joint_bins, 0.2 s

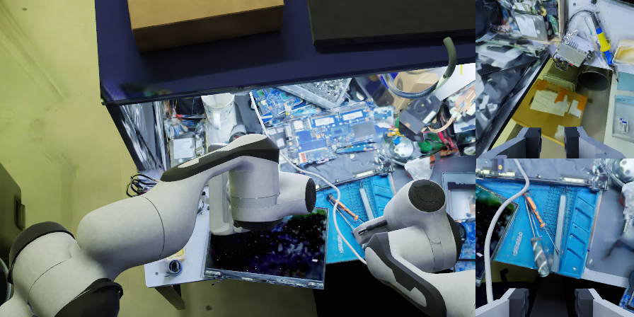R joints 8 -29 3 -173 1 145 39, 295 -338 180, 0 -1 -100, 27 -96 1, 38. L joints -7 21 -51 -115 54 80 49, 397 102 268, 27 79 -54, -92 4 -40, 19. Camera 10 44 1548, 33 -2 -94, -7 -100 0

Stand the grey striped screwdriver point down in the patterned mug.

134 166 130 128 127 165 120 122 148 70 142 94 68 169 124 66
